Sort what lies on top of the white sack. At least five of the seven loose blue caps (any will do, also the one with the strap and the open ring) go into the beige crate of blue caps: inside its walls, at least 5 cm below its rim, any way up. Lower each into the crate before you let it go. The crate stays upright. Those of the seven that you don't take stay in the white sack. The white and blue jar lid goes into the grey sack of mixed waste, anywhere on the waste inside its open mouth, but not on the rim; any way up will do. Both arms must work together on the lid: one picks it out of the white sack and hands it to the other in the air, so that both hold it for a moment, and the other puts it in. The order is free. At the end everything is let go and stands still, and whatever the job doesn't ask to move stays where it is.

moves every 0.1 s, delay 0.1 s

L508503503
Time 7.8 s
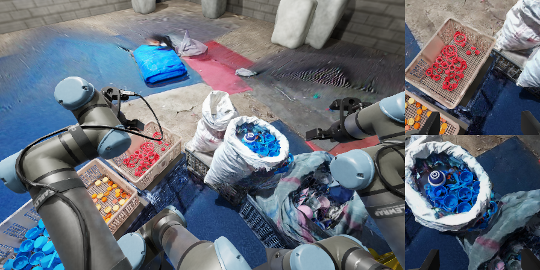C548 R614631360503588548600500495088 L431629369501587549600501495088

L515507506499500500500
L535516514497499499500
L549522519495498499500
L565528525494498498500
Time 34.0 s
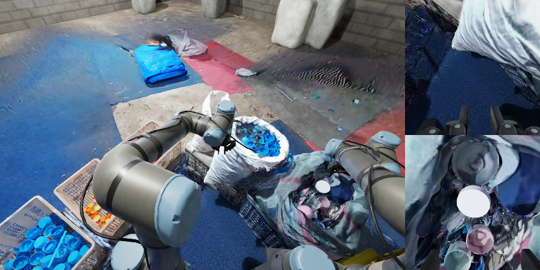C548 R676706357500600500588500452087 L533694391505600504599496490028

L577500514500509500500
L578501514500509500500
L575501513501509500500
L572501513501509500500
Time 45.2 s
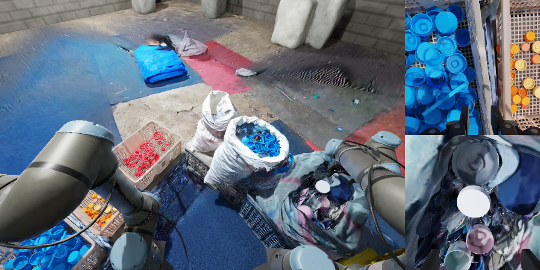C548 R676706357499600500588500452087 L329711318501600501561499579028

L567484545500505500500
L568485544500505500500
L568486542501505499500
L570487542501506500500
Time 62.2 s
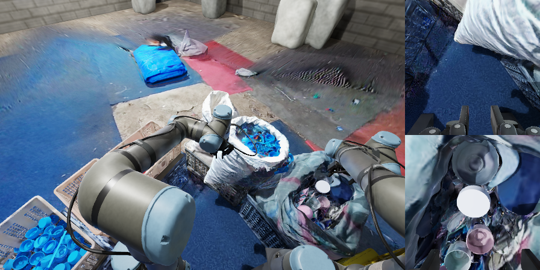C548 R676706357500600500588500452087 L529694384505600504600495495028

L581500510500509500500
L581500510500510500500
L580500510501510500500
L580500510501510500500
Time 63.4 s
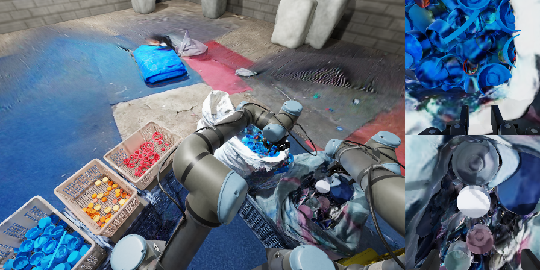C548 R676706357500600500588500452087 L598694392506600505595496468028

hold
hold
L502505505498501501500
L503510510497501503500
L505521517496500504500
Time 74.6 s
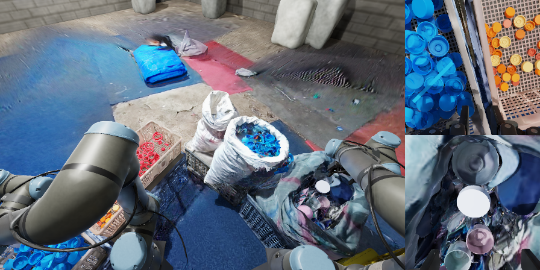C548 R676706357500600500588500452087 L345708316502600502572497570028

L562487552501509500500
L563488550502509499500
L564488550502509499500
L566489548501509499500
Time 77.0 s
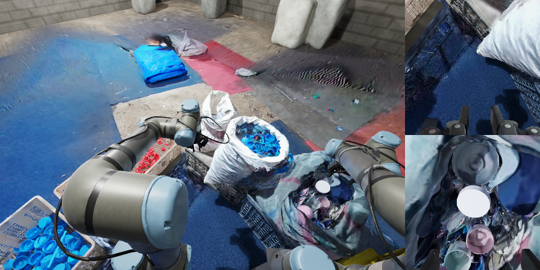C548 R676706357500600500588500452087 L499695396508599507599491508028

L578500523502508500500
L578500524502509500500
L578501524502509500500
L578501523502509500500
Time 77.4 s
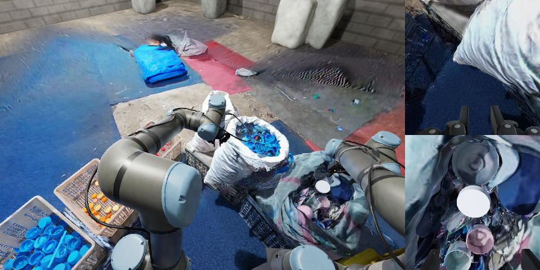C548 R676706357500600500588500452087 L528695404509599509600491497028

L578501523501508500500
L578500523501509500500
L578500523501509500500
L578501523502509500500
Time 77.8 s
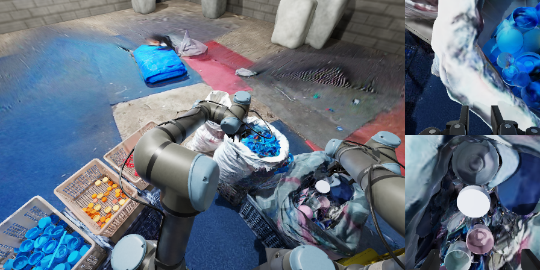C548 R676706357500600500588500452087 L552695412510599509599492487028

L578500523502509500500
L575501522502508500500
L574501521501508500500
L561501518501507500500
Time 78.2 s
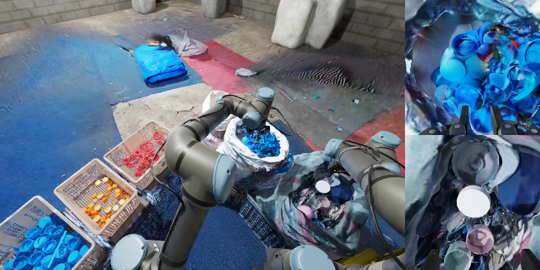C548 R676706357500600500588500452087 L583694421511599511596492475028

L551501515501506500500
L533501509501504500500
L523501506
L510501502
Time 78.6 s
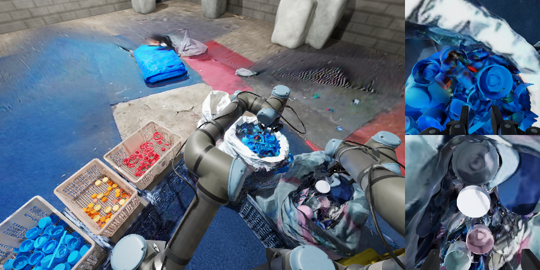C548 R676706357500600500588500452087 L600695426512599511594492468028

L504501501
L501500499
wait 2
L501505504
L502511509
L503522514500500501500
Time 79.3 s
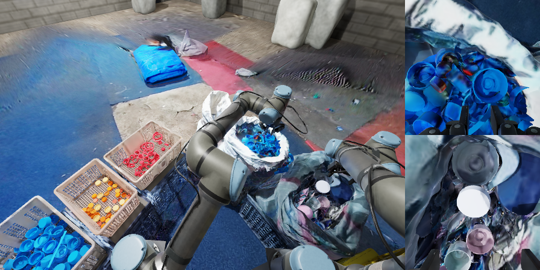C548 R676706357500600500588500452087 L602696427512599511594492468028

L504530516
L504534512
L503533508499500501500
L502525504
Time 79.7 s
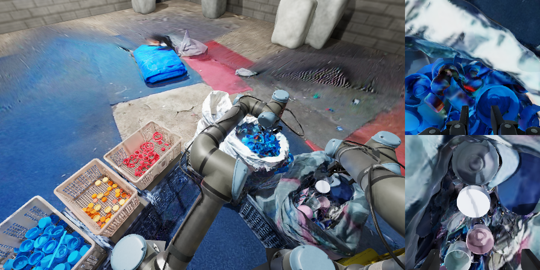C548 R676706357500600500588500452087 L604706432511599511594493468028

L501519502
L501508501500500500472
L500504500500500500472
L500501500500500500474
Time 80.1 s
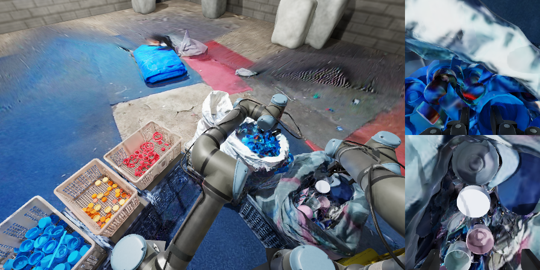C548 R676706357500600500588500452087 L604711433510599510594494468026

L500500500500500500490
L500490500500500500495
L500481500501500499495
L495461499502500498495
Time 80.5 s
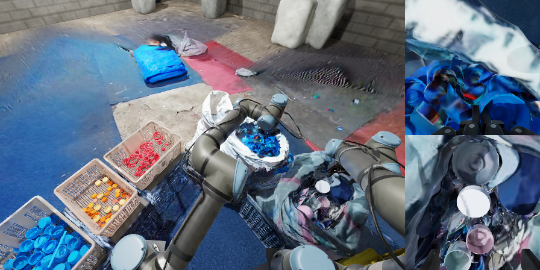C548 R676706357500600500588500452087 L604710433510599510594494468005

L491446497504500496495
L486450496503500497495
L485467495
L490485497
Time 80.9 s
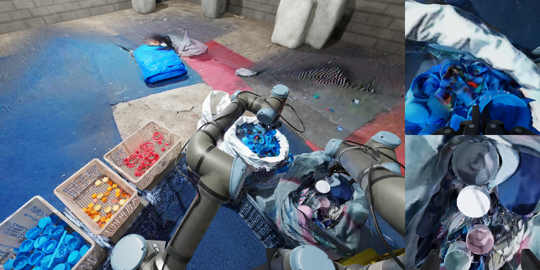C548 R676706357500600500588500452087 L601695432513598513594492468005

L495493498
L500498500
hold
L500498500
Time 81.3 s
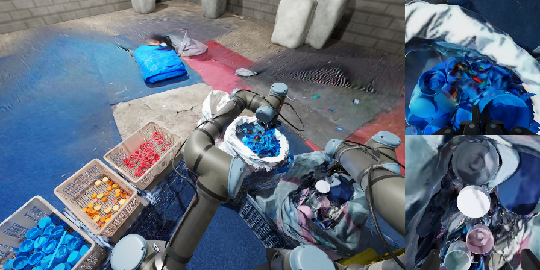C548 R676706357500600500588500452087 L599693431513598513594492468005

hold
hold
hold
L492499497
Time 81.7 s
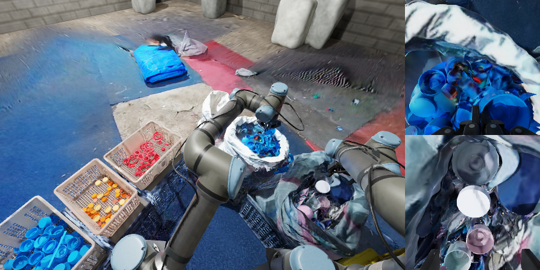C548 R676706357500600500588500452087 L599693431513598513594492468005

L484499495500499500495
L462500487499496500495
L447500483498493500495
L430501476498492500495
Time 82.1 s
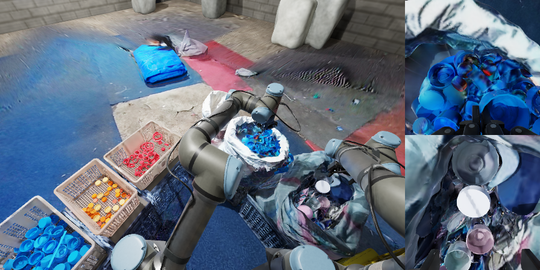C548 R676706357500600500588500452087 L590693428513598513595492470005

L427499476498492499495
L424500474498491499495
L425500475498491500495
L425501475498491500495
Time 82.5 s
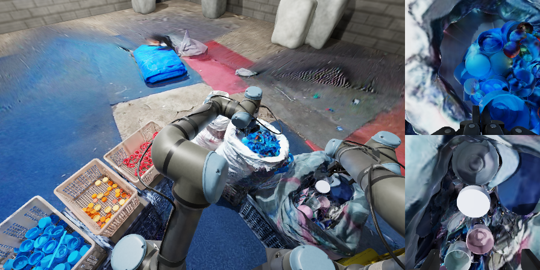C548 R676706357500600500588500452087 L567693421513599512597490479005

L424500475498492500495
L424501475498491500495
L425500475499491500495
L425502475499491500495
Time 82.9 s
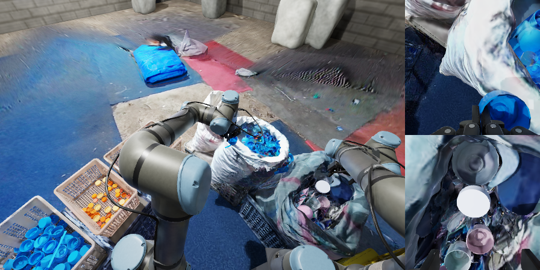C548 R676706357500600500588500452087 L537693411511599511599490492005

L424501475498492500495
L424501475498491500495
L424501475498491500495
L424501474498491500495
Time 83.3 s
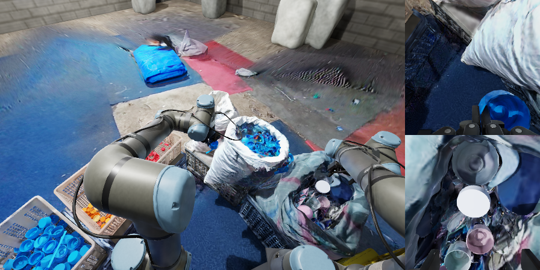C548 R676706357500600500588500452087 L509693402510599510599490503005

L424501475498492500495
L425501474498492500495
L425502474499491500495
L425502473498491500495
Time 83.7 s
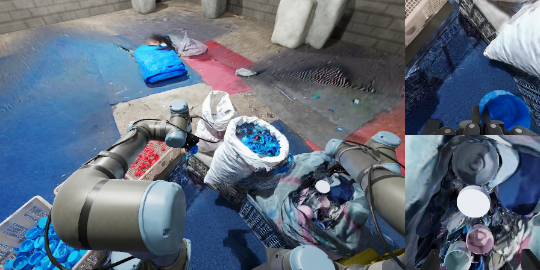C548 R676706357500600500588500452087 L485693394509599509599490512005

L424502473498491500495
L425502472498491500495
L426503471498491500495
L426504470498491500495
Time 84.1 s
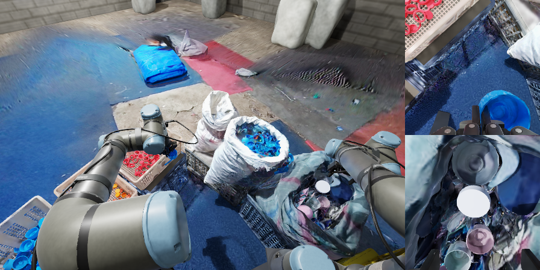C548 R676706357500600500588500452087 L454694383508599508596491525005

L426504469498492500495
L427505468499491501495
L428505467498491501495
L428506465498491501495
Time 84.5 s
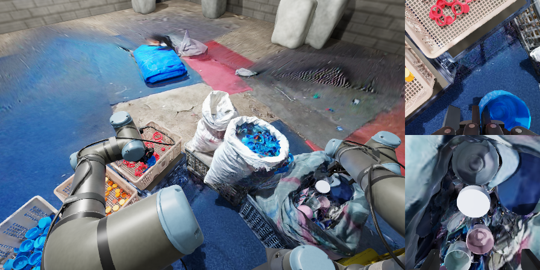C548 R676706357500600500588500452087 L428695373506600507593491536005

L428506465498492500495
L429507463499491500495
L430507463498491500495
L431508461498491500495
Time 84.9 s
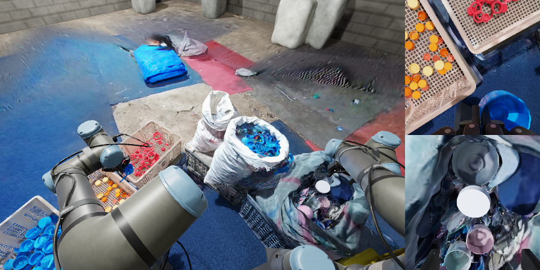C548 R676706357500600500588500452087 L402697360505600506589493546005

L430508461498492500495
L430509459499491501495
L431509459499491501495
L432510458498491501495
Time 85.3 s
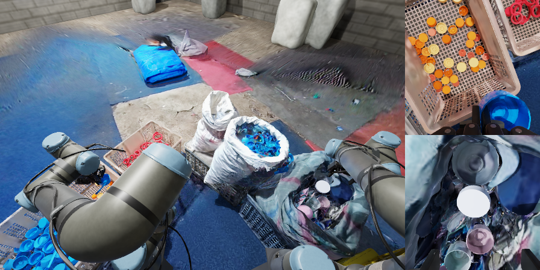C548 R676706357500600500588500452087 L377700346504600505583494555005

L433510458498491500495
L434510456498491500495
L434511455499491500495
L434511454499492500495
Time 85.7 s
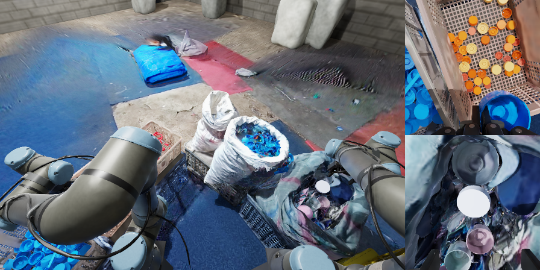C548 R676706357500600500588500452087 L353703331503600503576496565005

L435512454499491500495
L435511453499491501495
L436512454498491501495
L435512454498492501495
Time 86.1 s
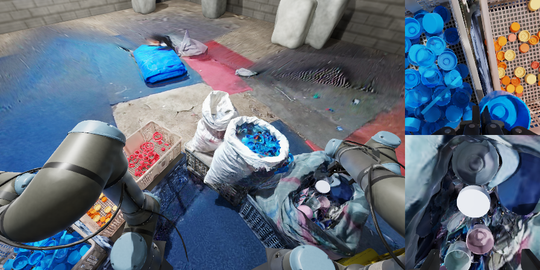C548 R676706357500600500588500452087 L329707315502600503569497573005

L435512454499492500495
L436518455499491500495
L438524456499491500495
L445540461499492500495
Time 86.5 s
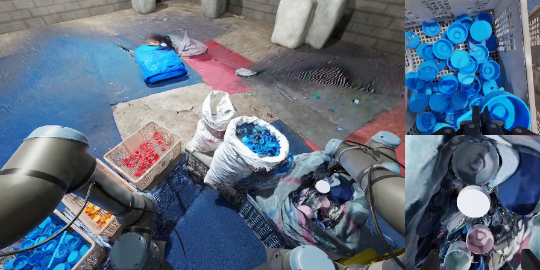C548 R676706357500600500588500452087 L306712298501600501561499580005

L451550464499494501495
L464566474499495500495
L473571481499496500495
L487576490
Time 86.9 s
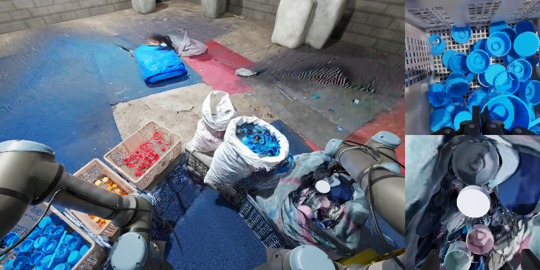C548 R676706357500600500588500452087 L289730287500600500554500584005

L494574494
L500564498
L501554499
L502536500
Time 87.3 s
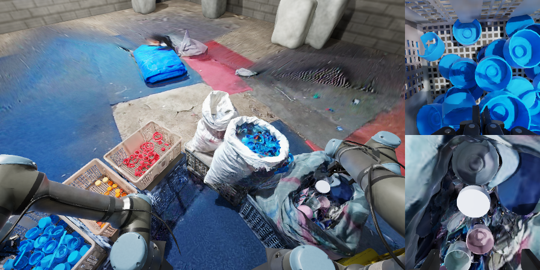C548 R676706357500600500588500452087 L286754285500600500553500585005

L502525500
L502511500
L501506500
L501502500
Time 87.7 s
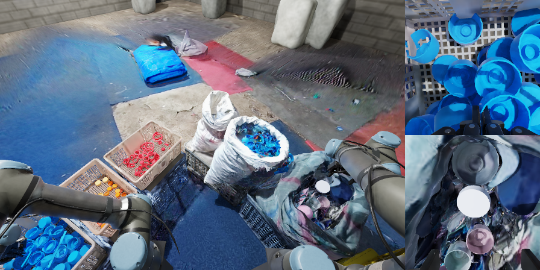C548 R676706357500600500588500452087 L286762285500600500553500585005

L501502500
L501502500
L501502500
hold
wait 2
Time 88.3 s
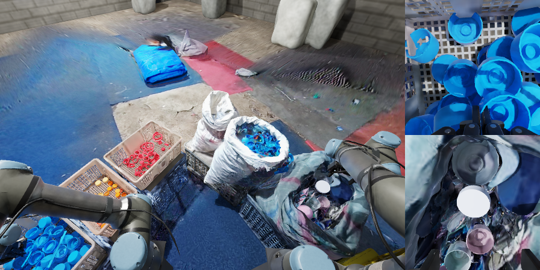C548 R676706357500600500588500452087 L286762285500600500553500585005

L500500500500500500523
L500500500500500500523
L500491500500500500523
L500482500500500500510
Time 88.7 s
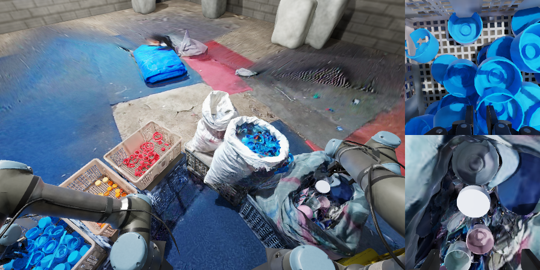C548 R676706357500600500588500452087 L286762285500600500553500585023

L500457500
L499439500
L499424500500500501540
L499423500500500501540
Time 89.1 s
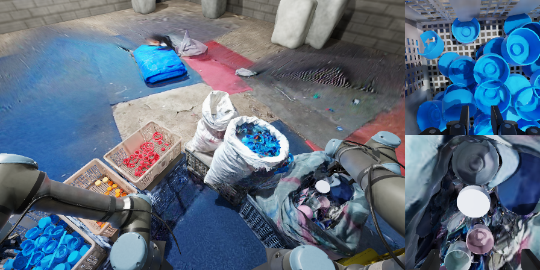C548 R676706357500600500588500452087 L287747285501600500553500585028

L499433500500500501540
L499443500500500500540
L499464500500500500531
L499474500500500500518
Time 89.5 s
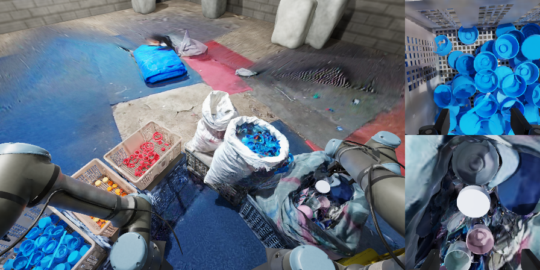C548 R676706357500600500588500452087 L287725285500600500553500585076

L499489500500500500505
L499493500
L500498500
hold
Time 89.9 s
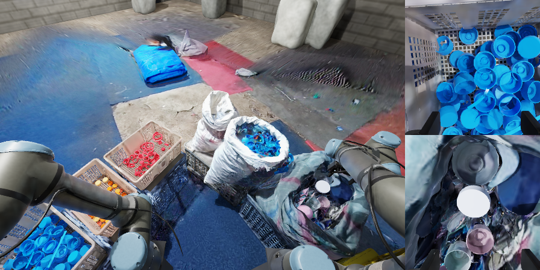C548 R676706357500600500588500452087 L286721285501600500553500585087

hold
hold
hold
hold
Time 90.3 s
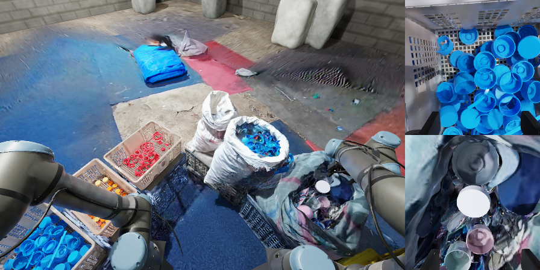C548 R676706357500600500588500452087 L286721285501600500553500585087

hold
hold
hold
hold
